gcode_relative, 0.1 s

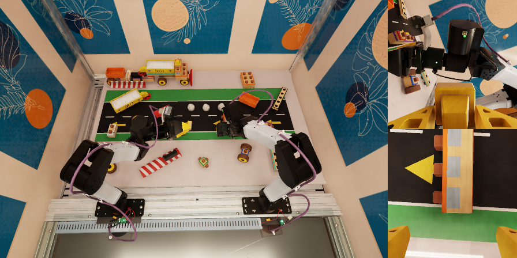R 338 -176 57, 46 3 -89, 6 -100 0, 76. L 266 22 206, 16 -99 3, -33 -3 94, 31. Camera -166 -1 943, 50 -1 -87, -1 -100 0

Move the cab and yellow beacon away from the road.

T1 G91 G1 X0.0 Y0.0 Z0.0 A0.0 B0.0 C0.0 S76.9
T2 G91 G1 X0.0 Y0.0 Z0.0 A0.0 B0.0 C0.0 S0.0
